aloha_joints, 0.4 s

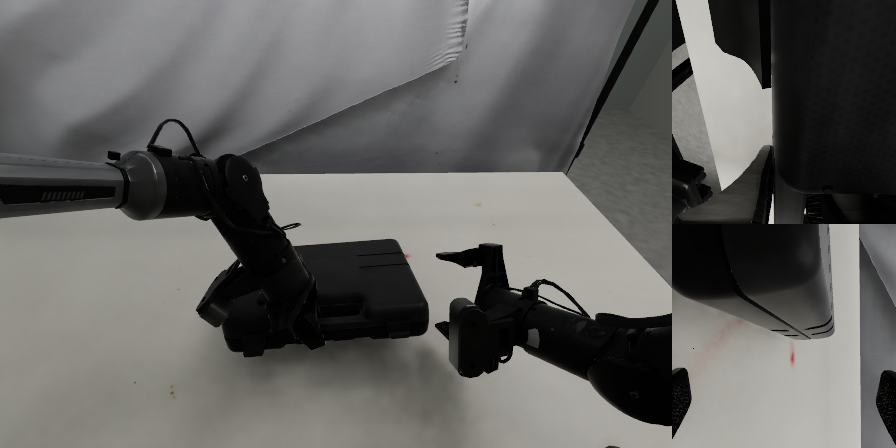R joints 20 94 -13 -24 -44 -66, 300 -165 92, 73 47 -50, 56 1 83, 100. L joints -33 109 -72 -33 63 -112, 238 25 94, -32 -37 -87, 94 2 -35, 15. Camera 14 -10 489, 74 1 -67, -1 -100 -2
[-0.576, 1.909, -1.260, -0.580, 1.107, -1.950, 0.15, 0.357, 1.632, -0.234, -0.416, -0.768, -1.151, 1.00]

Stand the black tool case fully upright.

[-0.576, 1.903, -1.276, -0.577, 1.107, -1.941, 0.00, 0.361, 1.636, -0.235, -0.414, -0.772, -1.156, 1.00]
